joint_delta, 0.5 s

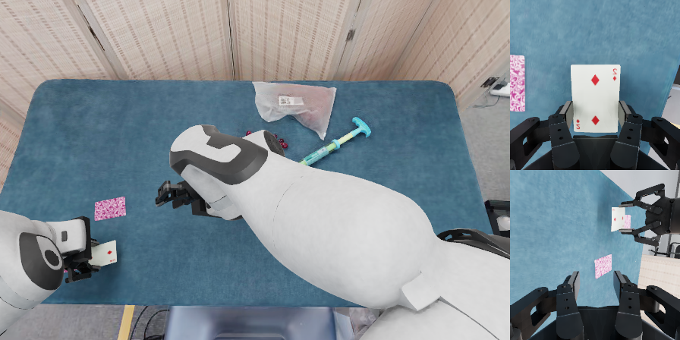R joints 14 21 22 -124 73 141 97, 432 191 138, -14 75 -64, -12 63 77, 41. L joints 10 -3 16 -165 -15 159 69, 311 390 58, 2 -12 -99, -96 -27 1, 52. Camera 207 -26 864, 39 1 -92, 2 -100 -1

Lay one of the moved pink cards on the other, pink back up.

R500500500500500500500501 L454521504586261357685460
